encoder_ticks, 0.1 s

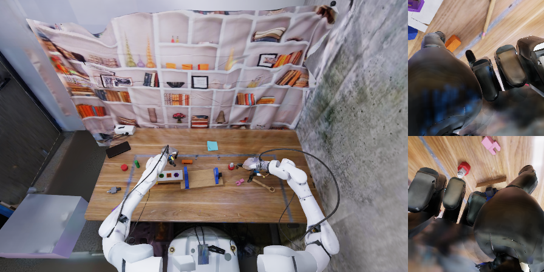R joints -40 -61 -7 -101 -22 35 50, 513 -242 187, -17 30 -94, -87 -50 0, 91, tips 31 -116 241, 30 -226 240, 36 -146 143, 59 -145 137, 72 -151 119. L joints 23 43 37 -99 47 11 -44, 645 191 129, -1 1 -100, 100 3 0, 42, tips -46 148 226, -46 202 224, -21 159 126, 2 160 127, 18 171 111. Camera -65 37 1289, 62 -3 -78, -2 -100 2
1596,1359,1970,896,1792,2442,2613,91,31,-116,241,30,-226,240,36,-146,143,59,-145,137,72,-151,119,2308,2536,2469,926,2586,2173,1551,42,-46,148,226,-46,202,224,-21,159,126,2,160,127,18,171,111

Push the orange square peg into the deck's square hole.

1596,1359,1970,896,1792,2442,2613,92,32,-116,242,31,-225,240,36,-146,143,59,-145,137,72,-151,119,2291,2507,2463,1017,2546,2118,1615,44,-46,148,225,-46,202,224,-21,159,126,2,160,127,18,171,111
